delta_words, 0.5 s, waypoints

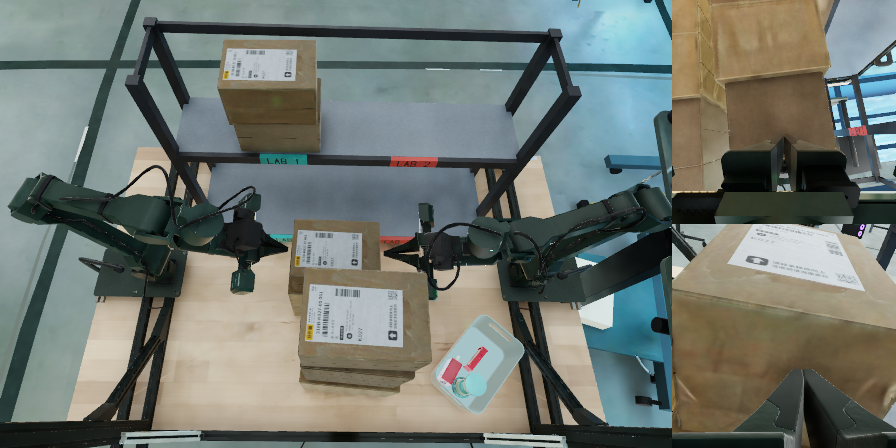R 127 759 294, -96 27 6, 0 -20 98, 0. L -88 752 299, 87 48 5, 1 -13 99, 0. Camera 1028, 2 90 43, 100 -3 0

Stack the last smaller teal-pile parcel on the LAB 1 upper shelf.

R left 16 up 13 away 1 tipleft 1 L right 13 up 11 tipaway 0
